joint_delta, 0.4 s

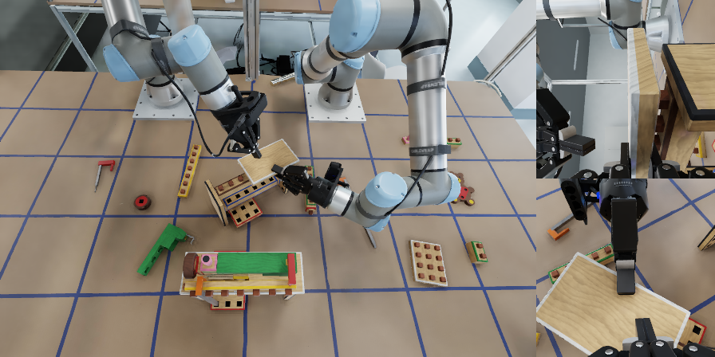R joints 109 -87 111 -138 -70 -39, 470 23 247, 23 43 -87, 88 -47 0, 0. L joints -83 -130 -84 -145 36 269, 485 81 186, -48 -88 0, -1 0 -100, 17. Camera 869 24 809, -50 5 -87, 2 100 4

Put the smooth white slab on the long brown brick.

R513508495494487517500 L500500500500500500483
